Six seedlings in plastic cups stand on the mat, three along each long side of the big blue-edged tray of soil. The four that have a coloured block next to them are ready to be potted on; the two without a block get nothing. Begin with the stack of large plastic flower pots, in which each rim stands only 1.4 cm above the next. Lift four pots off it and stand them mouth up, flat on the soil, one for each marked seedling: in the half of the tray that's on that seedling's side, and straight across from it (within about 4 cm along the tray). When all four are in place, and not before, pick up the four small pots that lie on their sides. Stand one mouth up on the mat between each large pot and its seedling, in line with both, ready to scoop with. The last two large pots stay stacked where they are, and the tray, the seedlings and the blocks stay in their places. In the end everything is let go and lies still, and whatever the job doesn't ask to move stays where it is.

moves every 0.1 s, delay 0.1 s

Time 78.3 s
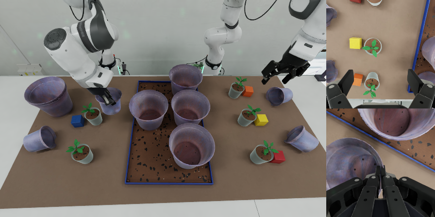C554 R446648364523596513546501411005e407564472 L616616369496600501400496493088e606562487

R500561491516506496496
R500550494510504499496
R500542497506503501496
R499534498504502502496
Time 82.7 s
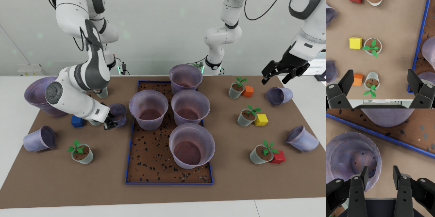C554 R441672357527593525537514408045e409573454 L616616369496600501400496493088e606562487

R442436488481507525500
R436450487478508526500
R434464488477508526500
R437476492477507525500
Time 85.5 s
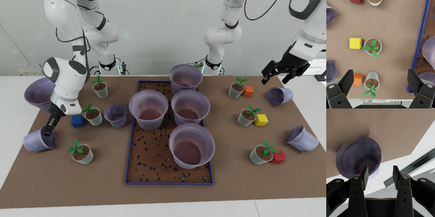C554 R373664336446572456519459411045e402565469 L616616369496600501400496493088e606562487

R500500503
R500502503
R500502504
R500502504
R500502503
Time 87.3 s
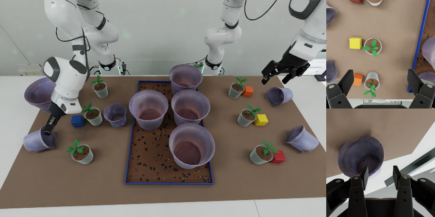C554 R371665338446572457518460410045e401565469 L616616369496600501400496493088e606562487

R472548475
R472547471
R475539468
R479532467
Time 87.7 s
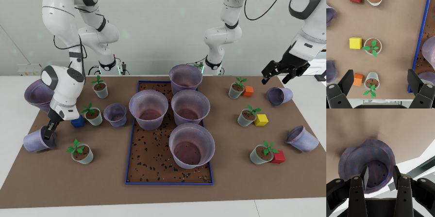C554 R365676337446573458517460410045e401568462 L616616369496600501400496493088e606562487

R485522471
R490514476
R493509480
R495506483
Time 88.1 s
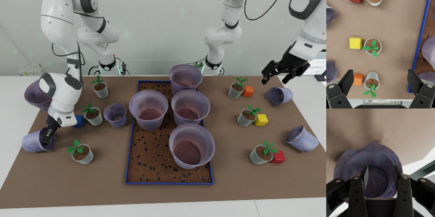C554 R362682333446573458517461410045e401571456 L616616369496600501400496493088e606562487

R495506484
R495507485
R495507487
R496507490
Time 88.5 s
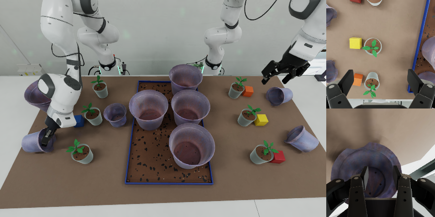C554 R361682331446572457518460410045e401572455 L616616369496600501400496493088e606562487

R497505494
R499501497
hold
R501497502
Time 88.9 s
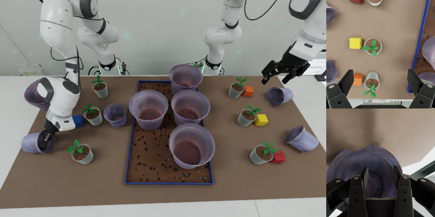C554 R360684329446572456519460410045e401574452 L616616369496600501400496493088e606562487

R501497503
R501498503
R501498503
R501498503
R501498503
R501498503
R501498503
R506489508
R511481512
R518469518498504499500
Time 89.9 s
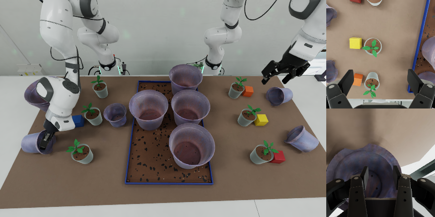C554 R360683328446572456519459411045e401574452 L616616369496600501400496493088e606562487

R523461524496507499500
R521460524488516497500
R518462522481523494500
R512464517477526494500
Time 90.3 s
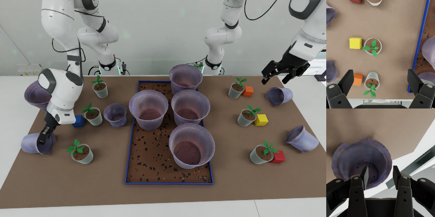C554 R365673330445570454513453413045e402570459 L616616369496600501400496493088e606562487

R508466512476525494500
R508478508484517496500
R510490506492510498500
R501508501498505499500
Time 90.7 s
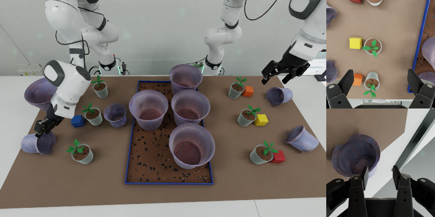C554 R368661332437562453488432427045e403566465 L616616369496600501400496493088e606562487

R491521496
R480533490
R473543483
R472545478
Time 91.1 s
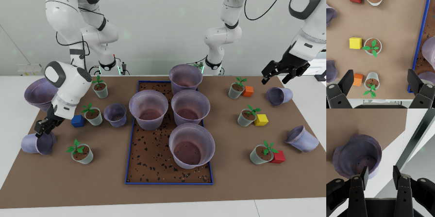C554 R366664333436561453485431429045e403567464 L616616369496600501400496493088e606562487

R473543474
R478536474
R482530475
R489520480
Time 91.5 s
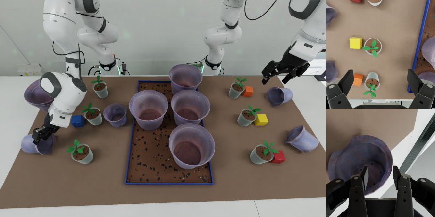C554 R359675329436562455485432428045e403572456 L616616369496600501400496493088e606562487

R494513484
R497508488
R498505490
R498505491
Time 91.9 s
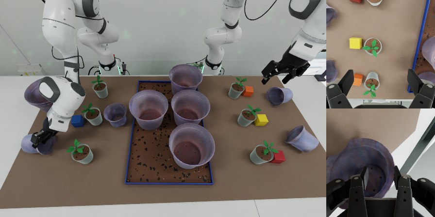C554 R357678327436562455485432428045e403574452 L616616369496600501400496493088e606562487

R498506492
R498507493
R498506494
R499504496
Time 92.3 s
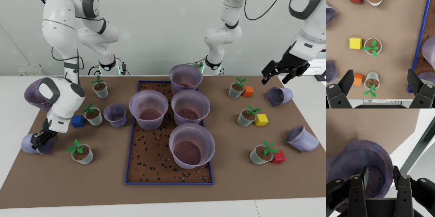C554 R357679326436562454485432428045e403575451 L616616369496600501400496493088e606562487

R499501498
hold
R500498501
R500498502
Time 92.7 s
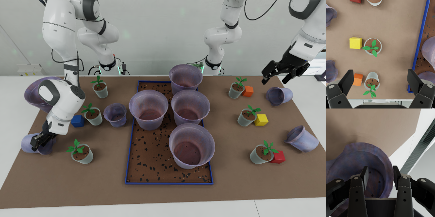C554 R356680325436562454486432428045e403576450 L616616369496600501400496493088e606562487

R501498502
R501499502
R501499502
R501499502
R501499502
R501499502
R500496498500500500460
R498494495500500500460
R498494495500500500460
R498496496500500500474
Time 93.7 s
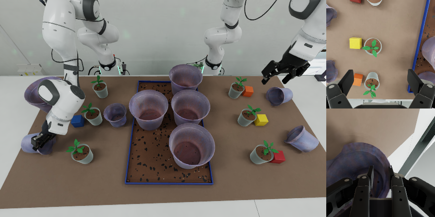C554 R356678324436561454486431429019e403576450 L616616369496600501400496493088e606562487

R499501501501500500489
R500505503502500500495
R500501503502500500495
R500497503502500500495
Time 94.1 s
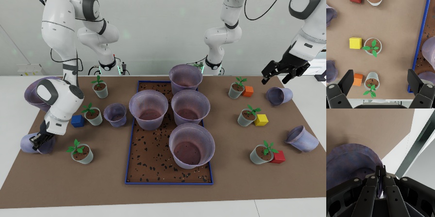C554 R356677323436560453486430430006e403576450 L616616369496600501400496493088e606562487

R500485503
R500474503
R500455503
R500441504
R500432505
R501430506
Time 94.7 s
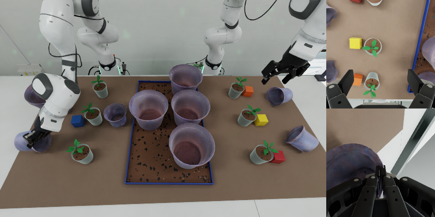C554 R356669322436560453486430430006e402573453 L616616369496600501400496493088e606562487

R501441507
R502452507
R502472507503500499495
R501487506503500499495
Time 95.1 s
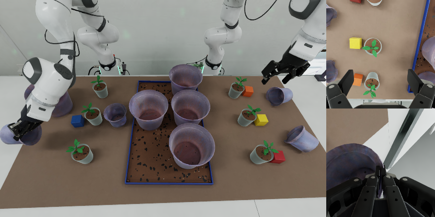C554 R355648322436560452487429431006e401568462 L616616369496600501400496493088e606562487

R501497505503501499495
R501501505504501499495
R502502505504501499495
R502501505504501499495
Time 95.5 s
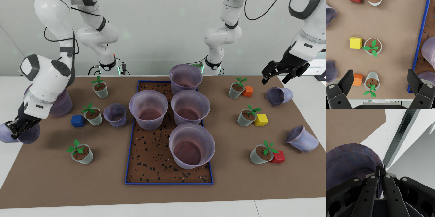C554 R355646322436560452486430430006e401568463 L616616369496600501400496493088e606562487

R501500503
R500498502
R500497501
R500497500
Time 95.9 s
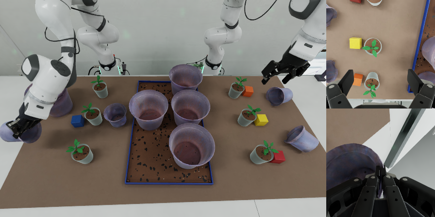C554 R356646323436562454485432428006e401568463 L616616369496600501400496493088e606562487

R500498500
hold
hold
hold
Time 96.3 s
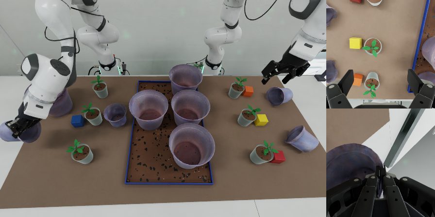C554 R356646323436562454485432428006e401567463 L616616369496600501400496493088e606562487

hold
R509497504
R518493507501499499495
R533487513503498498495
R544483519504498497495
R556479526506497495495
R564477532507497494495
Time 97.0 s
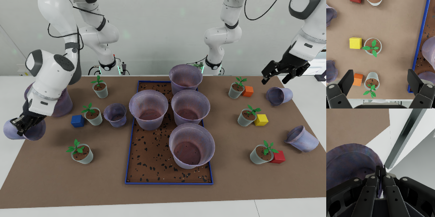C554 R365642325438564455485434426006e401566467 L616616369496600501400496493088e606562487

R572474537508496493495
R577473539509495493495
R581471541510494492495
R583471540511494491495
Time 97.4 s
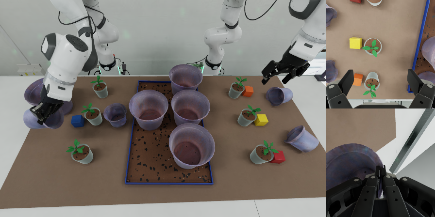C554 R387633333445573459483442420006e403563475 L616616369496600501400496493088e606562487

R583471539511494490495
R583471535511494490495
R585476532511493490495
R586480530511493489495
